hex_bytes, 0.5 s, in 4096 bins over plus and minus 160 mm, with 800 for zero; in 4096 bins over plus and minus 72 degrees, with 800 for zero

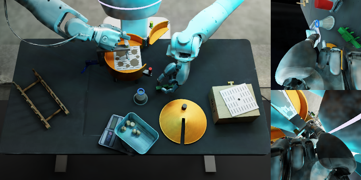R -49 1002 734, 49 70 52, -69 -6 72, 12, tips -42 -86 196, -41 -106 196, -24 -78 97, -3 -79 92, 16 -86 82. L 109 1118 543, -79 57 -21, 60 68 -41, 22, tips -44 82 193, -43 113 193, -24 80 99, -4 81 93, 15 86 83. Camera 1223, 0 91 43, 100 0 0

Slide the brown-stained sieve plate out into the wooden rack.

800800800800800800EE5800800800800800800800800800800800800800800800DA84E386B8D58DC5C3C8C800800800800800800800800800800800800800800800
